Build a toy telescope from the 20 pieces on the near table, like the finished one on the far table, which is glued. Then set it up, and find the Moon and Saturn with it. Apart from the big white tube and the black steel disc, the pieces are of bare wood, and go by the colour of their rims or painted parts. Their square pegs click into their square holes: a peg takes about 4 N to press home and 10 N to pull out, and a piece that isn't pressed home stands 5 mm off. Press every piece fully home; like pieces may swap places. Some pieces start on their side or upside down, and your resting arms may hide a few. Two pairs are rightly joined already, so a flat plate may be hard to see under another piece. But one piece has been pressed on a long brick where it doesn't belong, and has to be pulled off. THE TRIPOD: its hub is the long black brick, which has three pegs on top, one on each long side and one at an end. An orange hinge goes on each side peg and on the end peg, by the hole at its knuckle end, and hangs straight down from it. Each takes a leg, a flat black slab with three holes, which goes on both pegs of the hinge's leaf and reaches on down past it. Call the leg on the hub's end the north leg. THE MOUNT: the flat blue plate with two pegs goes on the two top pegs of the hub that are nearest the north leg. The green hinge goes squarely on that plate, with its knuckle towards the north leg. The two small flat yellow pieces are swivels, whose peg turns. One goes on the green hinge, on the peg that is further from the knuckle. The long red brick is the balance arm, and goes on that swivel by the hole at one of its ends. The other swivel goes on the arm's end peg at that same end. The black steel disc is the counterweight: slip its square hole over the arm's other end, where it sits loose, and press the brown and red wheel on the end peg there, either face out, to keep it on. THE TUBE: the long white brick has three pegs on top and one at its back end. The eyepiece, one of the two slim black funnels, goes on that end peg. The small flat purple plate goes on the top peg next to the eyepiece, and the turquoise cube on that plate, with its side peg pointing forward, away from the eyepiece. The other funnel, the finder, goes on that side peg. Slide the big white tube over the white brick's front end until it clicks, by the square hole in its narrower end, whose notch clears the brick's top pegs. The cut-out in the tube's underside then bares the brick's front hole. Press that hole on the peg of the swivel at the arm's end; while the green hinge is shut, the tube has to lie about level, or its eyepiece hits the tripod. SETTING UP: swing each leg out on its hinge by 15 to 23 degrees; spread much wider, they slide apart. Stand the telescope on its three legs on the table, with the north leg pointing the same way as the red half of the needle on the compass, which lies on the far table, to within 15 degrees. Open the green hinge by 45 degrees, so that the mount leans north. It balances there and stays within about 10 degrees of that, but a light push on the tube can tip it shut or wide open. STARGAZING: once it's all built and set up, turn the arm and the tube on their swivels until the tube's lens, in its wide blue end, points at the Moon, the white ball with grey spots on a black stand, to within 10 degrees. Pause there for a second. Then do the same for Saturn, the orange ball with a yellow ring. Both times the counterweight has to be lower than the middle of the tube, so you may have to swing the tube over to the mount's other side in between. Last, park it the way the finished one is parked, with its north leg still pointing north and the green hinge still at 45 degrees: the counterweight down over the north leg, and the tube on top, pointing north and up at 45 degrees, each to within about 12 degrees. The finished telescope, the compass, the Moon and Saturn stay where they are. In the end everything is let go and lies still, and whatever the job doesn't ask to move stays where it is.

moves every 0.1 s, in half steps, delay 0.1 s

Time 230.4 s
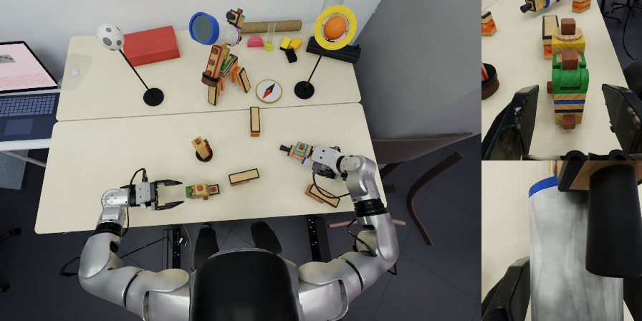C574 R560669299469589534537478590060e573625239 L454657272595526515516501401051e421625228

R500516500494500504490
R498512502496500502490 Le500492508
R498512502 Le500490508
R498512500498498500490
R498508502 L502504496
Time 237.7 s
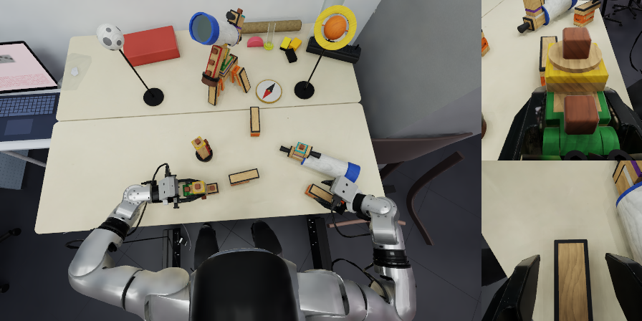C574 R555661274439570537551500586052e576624213 L470653275595526516516500401031e420619229

R481532511
R486530507
R492520504
R494514504
R496506504500500500488
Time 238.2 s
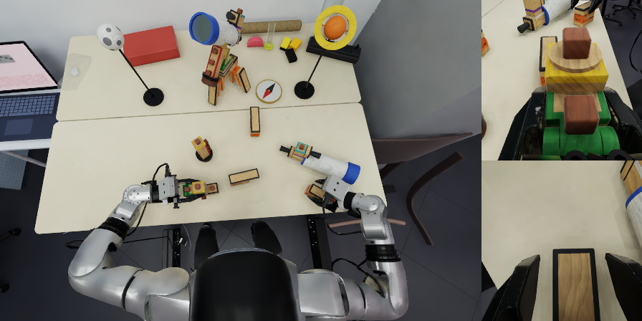C574 R553667276439570537551500586052e575627214 L470653275595526516516500401031e420619229

R498502504500500500488
R498500502500500500493
hold
hold
hold
R498498502502500500480
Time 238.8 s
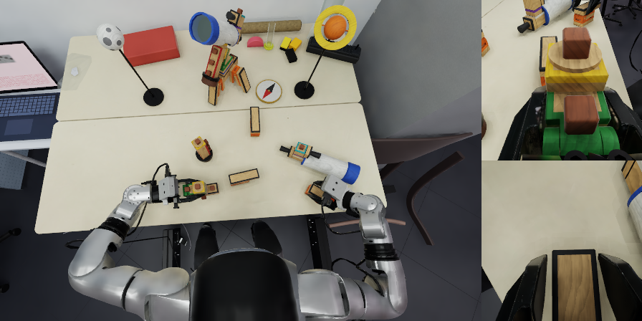C574 R552667276439570537552500586041e575628215 L470653275595526516516500401031e420619229

R498498500502500500480
R500498500500500500489
R502498500500500500490
R502500500500500500490
R502500500500500500490
hold
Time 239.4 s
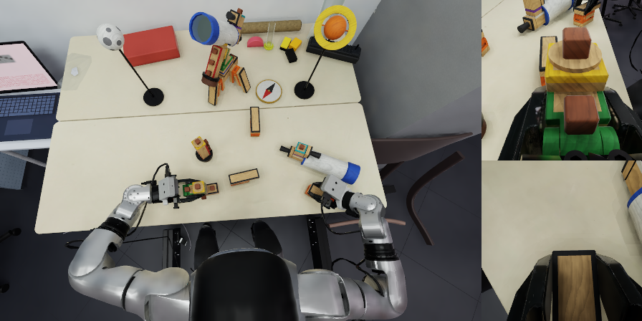C574 R552667276439570537552500586031e575628215 L470653275595526516516500401031e420619229

hold
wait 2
R496484502504500502490 L506488504498498498490
R494468502506498502490 L510474507496496494490
R472432502515494511490 L527440516491488483490
R456406503525490517490 L543412525489480475490
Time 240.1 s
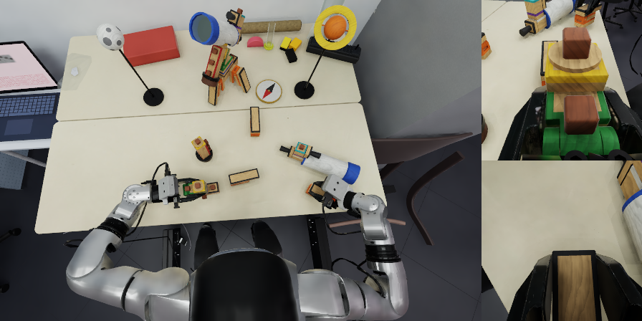C574 R552664276439569538551498586031e575627214 L471650275595524517518499402031e420618229

R434386504540486528490 L562392532484472465490
R422382505550484533490 L574388536480468459490
R414390503556484537490 L584406541477464453490
R412400503560486540490 L586424543477464451490
R414418503560488542490 L584460541477464453490
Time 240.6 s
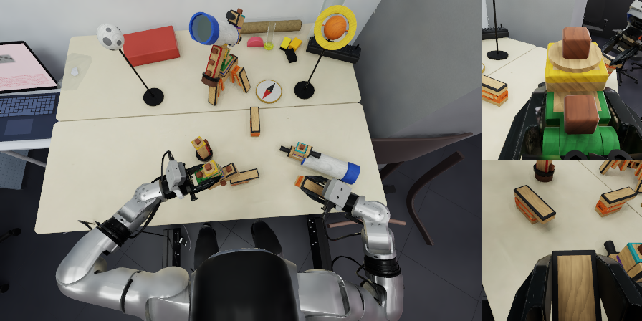C574 R538642278423540550546480587031e572631210 L485630284592501539539479410031e420615230

R416434501558490539490 L580482541479464455490
R426460500548492533490 L568510536482468461490
R432476498542494529490 L560526532486470467490
R444492503531496522490 L545536525491476477490
R452502507523496517490 L539536520495480482490
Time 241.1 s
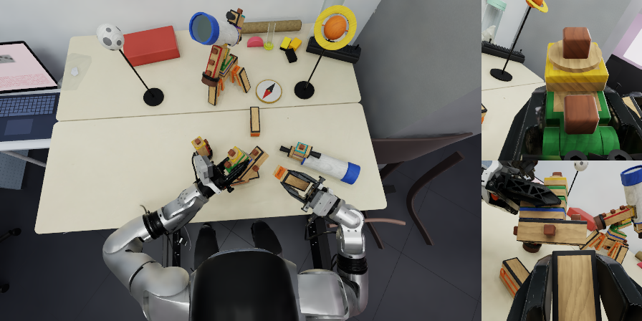C574 R523630279416498555551460576031e563643210 L501629292576482563548450428031e429632238

R464506506514496509490 L525528511501488490490
R474508502508496506490 L522518503502494494490
R482504499 L512508499
R486500497 L512500493
R488498497 L510496493
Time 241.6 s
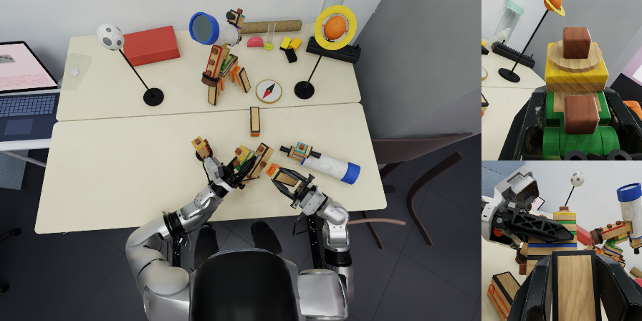C574 R518632281416489554553456573031e558647211 L504635296568479571551444435031e436641239

R490498495 L511494491
R490496495 L511494491
R490496495 L511494491e506508494
R490496495 L508494492
R494498498 L506494494
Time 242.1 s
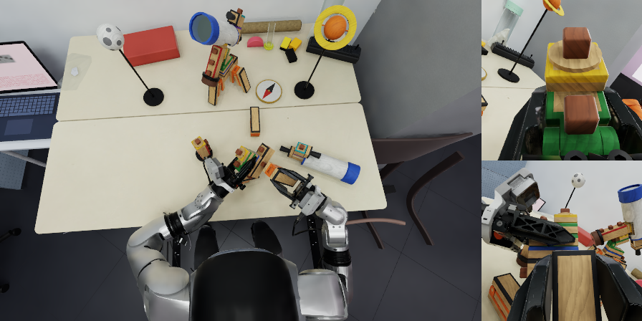C574 R518631281416488553552456573031e558647212 L505635295568479570551445434031e436641239

R496498498 L502494498
L502496498
L502496498
hold
hold
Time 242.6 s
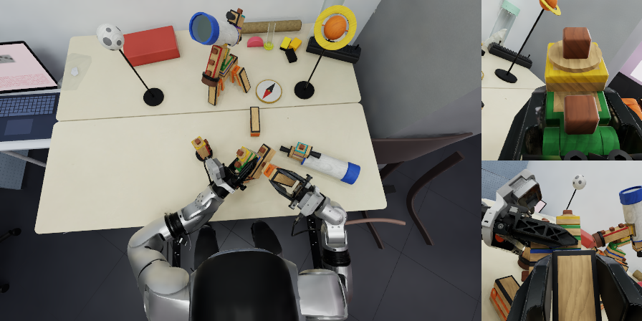C574 R517631280416488553552457573032e557648212 L505635295569478569550446433031e437642238

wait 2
R498502504
R498506506500502502490
R496506508
R494506508
R496508504
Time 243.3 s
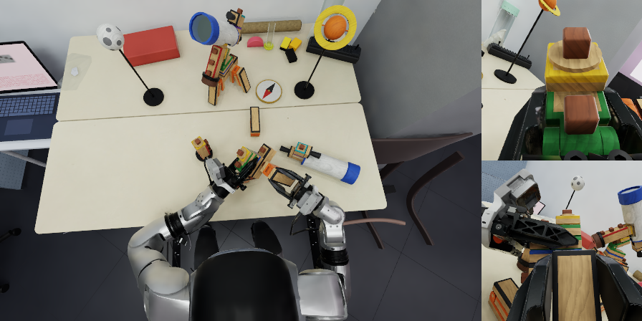C574 R516631281416486553553458573032e557648212 L505634295569478569550446433031e437642238

R502514502
R504508504
R502504508
R498504506
R498508502
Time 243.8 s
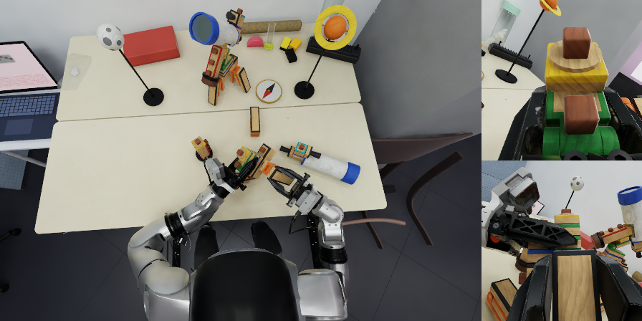C574 R516632282416486553553457573032e556648213 L505635295569478569550445433031e437642238

R498508500
R500508500
R500508502
R500508502
R500508502
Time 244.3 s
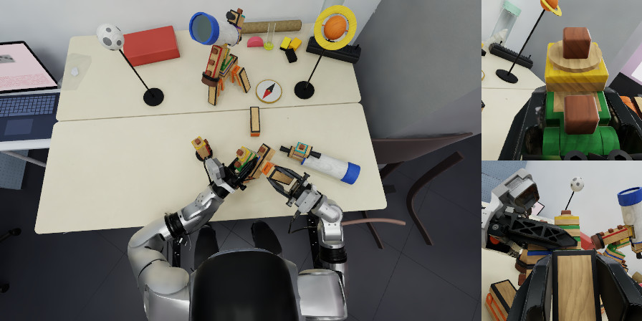C574 R516632282416485553553457573032e556648213 L505635295569478570551445433031e437642238

R500508502
R502506502
R502504502
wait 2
R502506500
R504508498
R506510496
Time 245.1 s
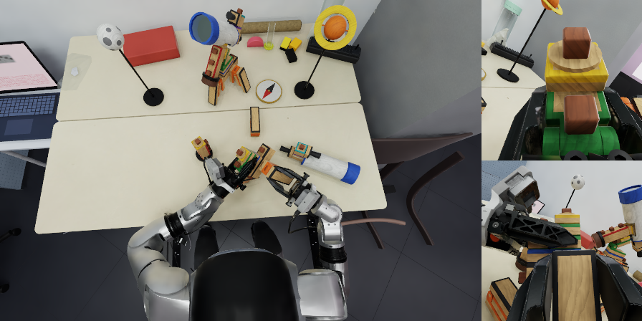C574 R516633282416486553553457573032e556649213 L505635295569479570551446433031e437642238

R506510496
R502502498 L496500504
R500498500 L496500504
L496500504
L496498504
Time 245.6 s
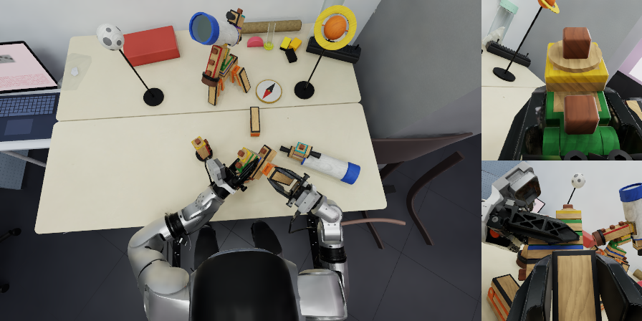C574 R516634282416487553553457573032e556649212 L506635294570479568550445432031e437642238

L496498504
L496498504
L498498504
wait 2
R498510506494500498490 L506488492504504496490
R493518510490502497490 L515480483506510492490
R493524514488502497490 L519472477509512490490
R493524510490502497490 L519476477508512492490
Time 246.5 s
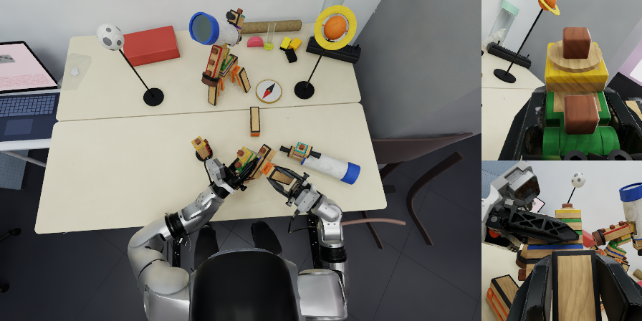C574 R516634283416487554553457573032e556648213 L506635294569478569549445432031e437642238

R496520506492500498490 L519478479508512494490
R498518504492502498490 L517478479508512494490
R500514504494502498490 L513484485506508496490
R500510502 L511488489504506496490
R500508500496500498490 L509492490502504498490
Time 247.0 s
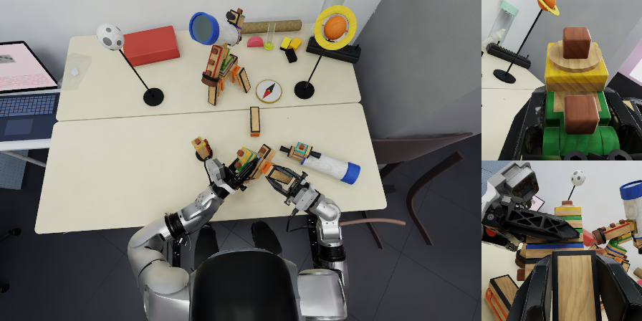C574 R515634283417488554553458573032e556649213 L505634294569478569550446432031e437642238

R500504500498500500490 L506496494
R500502498 L504498498500502500490
R500500498500500500490 L500502500500500500490
R500500498 L498504504498498500490
hold
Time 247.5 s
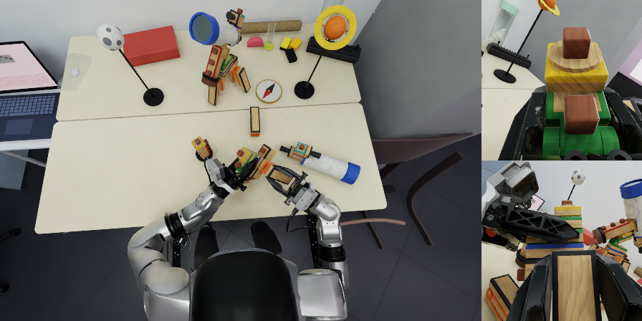C574 R515634283417488554553458573032e556649213 L505635294569478569550446432031e437642238

hold
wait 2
R500500500494504492490
R498500500489510483490
R496500500483514477490
R496500502481514475490
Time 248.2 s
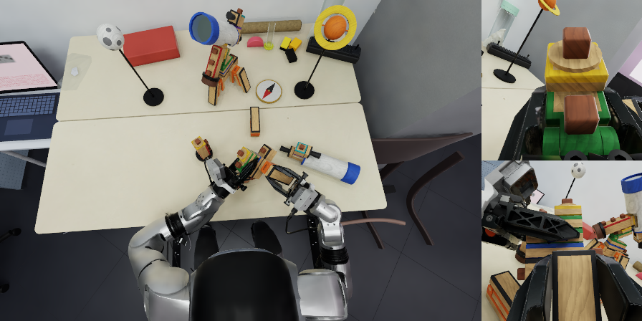C574 R515634283418495557554458573032e558647213 L506635294569478569550445433031e437642238

R496500502481514475490
R496500502479514475490
R498500500487510483490
R500502500492506494490
hold
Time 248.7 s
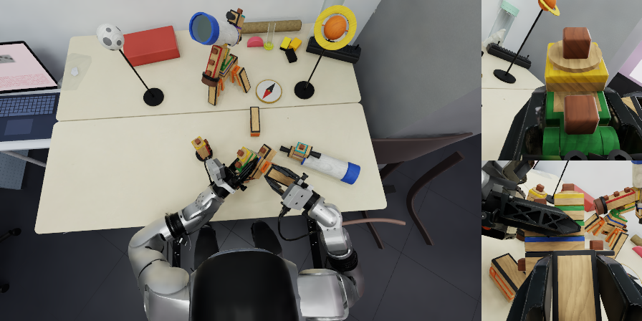C574 R514633284425516564553457573032e563644216 L506635294569478569550445432031e437642238

hold
hold
R500502500498500500518
R500502500498500500518
R498498498502498500512
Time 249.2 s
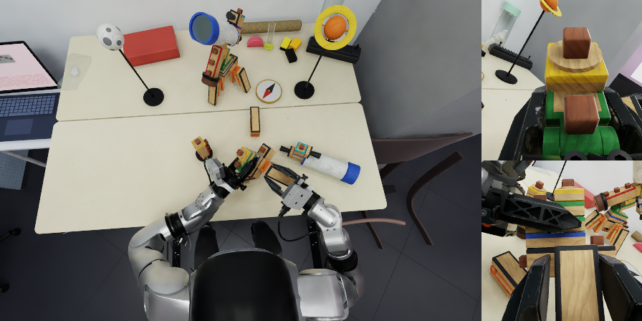C574 R515634284426517564554458573041e563644216 L505634295568477570550445433031e437642238

R498494500 L508508492498504504490
R498494500 L508508492498504504490
L506506494
L506502494
R510494493 L502500496
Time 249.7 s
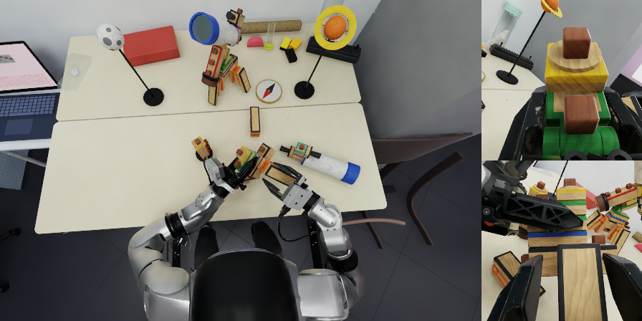C574 R515634283425517564553458574048e564644216 L505635295568478570551445433031e437642238

R523492483 L502500498
R546490475494492494500
R562488472491484489500 L498500500
R555496487485478485500 L480498491498496504490
R542504502481476485500 L461496484496490506490
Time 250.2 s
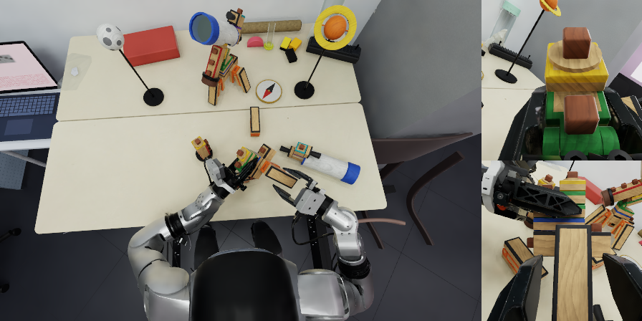C574 R523634279421525556544459580048e568639215 L504635294568479570551445434031e434640236

R517516513477472481500e539454552 L424494470493482514490
R507524516473472478500e532452562 L398488462493476518490
R485536515469468478500 L378488457493472526490
R473542514467470478500 L380486457493474526490
R455554511465468476500 L382496463492478532490
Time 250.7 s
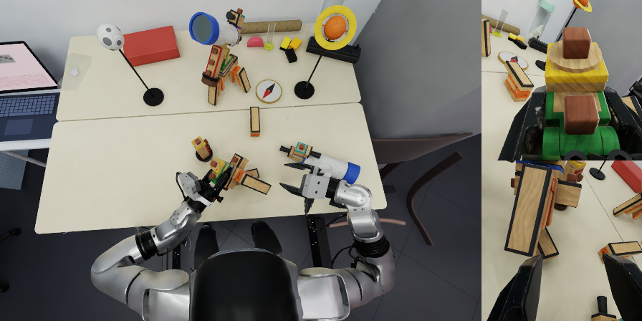C574 R523637282417545533519467592048e573631226 L484637287559496581569451447031e423628226

R443562511465468474500 L385502471492482536490
R423572510466468472500 L397510484490486539490
R409580507464468470500 L406518495490488541490
R410582503468474472500 L424524506488494539490
R420578503474480472500 L431534512488494537490
